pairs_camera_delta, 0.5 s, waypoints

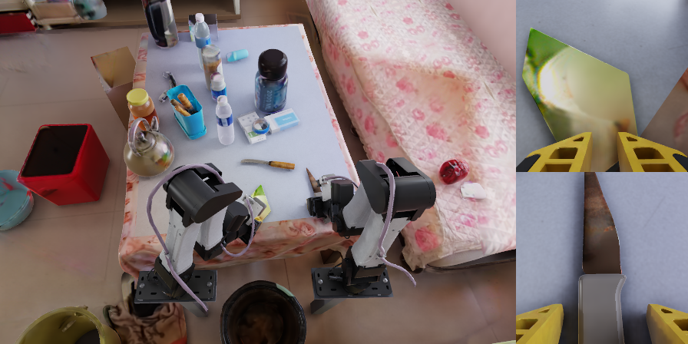R 213 94 1000, -13 -17 98, 98 -15 11, 56. L -13 147 956, 50 -14 85, 74 58 -34, 15. Camera 907, 2 -53 -85

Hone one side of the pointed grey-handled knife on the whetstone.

R: position x=+0 y=+1 z=+1 rotation rx=-0.1 ry=-0.4 rz=-0.5 grip=-42 | L: position x=-6 y=+11 z=+7 rotation rx=-2.3 ry=-1.6 rz=+0.9 grip=-1
